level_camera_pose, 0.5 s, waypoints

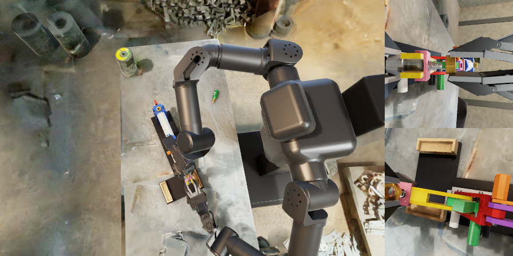R -26 1040 126, 6 98 -20, 84 6 54, 22. L -13 1127 99, -40 20 89, 91 1 41, 26. Camera 1220, 0 95 31, 100 0 0
R493760281506598480584506554022 L497782275460520589591501541026

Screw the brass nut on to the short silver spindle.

R494763281507598479583506555000 L497781276461519590592502540000
